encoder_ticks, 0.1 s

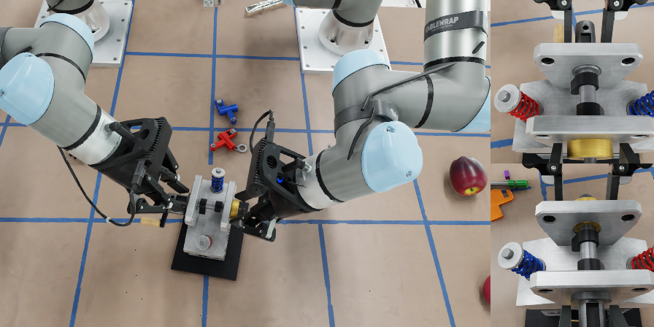R joints 95 -73 106 -133 -57 -73, 575 -54 165, 11 55 -83, 98 -18 1, 30. L joints -93 -115 -91 -69 57 98, 595 54 162, -12 -56 -82, -98 18 2, 44. Camera 866 18 799, -50 6 -87, 2 100 6
3124,1222,3248,538,1396,1216,30,984,739,1012,1262,2691,3159,44

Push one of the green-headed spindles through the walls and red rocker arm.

3112,1201,3245,568,1398,1203,31,996,751,1025,1233,2694,3171,43
